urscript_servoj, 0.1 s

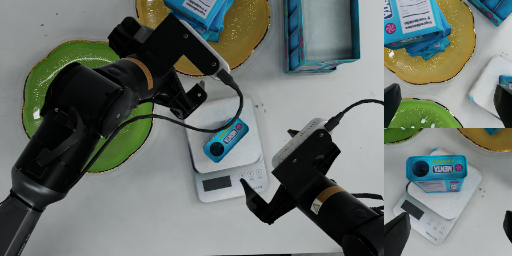R joints 26 67 -39 18 35 -30, 236 -135 154, 38 39 -84, 69 -72 -2, 100. L joints -32 109 -101 -8 60 18, 388 9 196, 30 -32 -90, -75 -66 -1, 99. Camera 288 -29 805, 0 2 -100, -4 -100 -2
servoj([0.4506, 1.1696, -0.6870, 0.3206, 0.6144, -0.5190]) # right
rq_move(0) # right
servoj([-0.5573, 1.9104, -1.7645, -0.1466, 1.0440, 0.3192]) # left
rq_move(3) # left

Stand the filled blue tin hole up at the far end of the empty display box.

servoj([0.5370, 1.1989, -0.6912, 0.2460, 0.5265, -0.4067]) # right
servoj([-0.5146, 1.9295, -1.8019, -0.1769, 1.0505, 0.3643]) # left
rq_move(0) # left
